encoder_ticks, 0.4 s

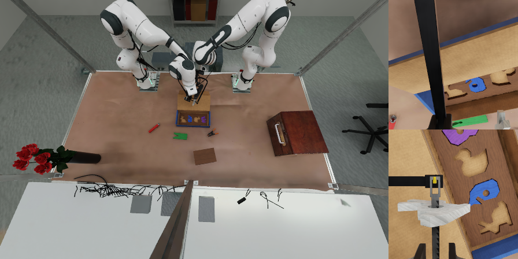R joints 72 12 -13 -115 1 126 -9, 306 -26 213, 1 -2 -100, 92 -39 2, 25. L joints -26 7 -50 -133 68 143 74, 210 -21 213, 54 -22 -81, 39 92 0, 9. Camera 854 35 1063, -31 -2 -95, -2 100 -1
2865,2187,1896,740,2063,3485,1948,25,1751,2122,1482,534,2818,3676,2888,9

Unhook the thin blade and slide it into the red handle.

2866,2179,1897,734,2061,3479,1950,25,1751,2122,1482,534,2818,3676,2888,0
